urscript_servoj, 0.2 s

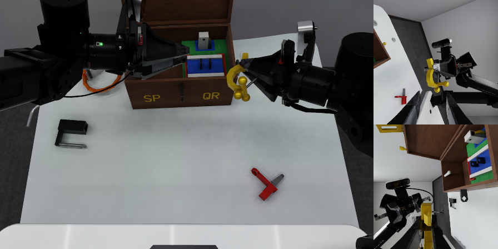R joints 13 77 31 28 -43 70, 327 -115 231, 53 81 -25, -6 -26 -96, 12. L joints -21 100 57 25 63 -54, 335 -4 260, 4 -99 -15, -28 -15 95, 33. Camera 5 2 691, 43 -2 -90, -5 -100 0
servoj([0.2182, 1.3463, 0.5364, 0.4803, -0.7513, 1.2196]) # right
rq_move(221) # right
servoj([-0.3669, 1.7471, 0.9966, 0.4287, 1.1056, -0.9384]) # left
rq_move(158) # left

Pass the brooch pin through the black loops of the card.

servoj([0.1858, 1.4299, 0.5234, 0.7360, -0.8479, 1.2708]) # right
rq_move(255) # right
servoj([-0.4124, 1.8720, 1.0308, 0.7540, 1.1492, -1.1710]) # left
rq_move(156) # left
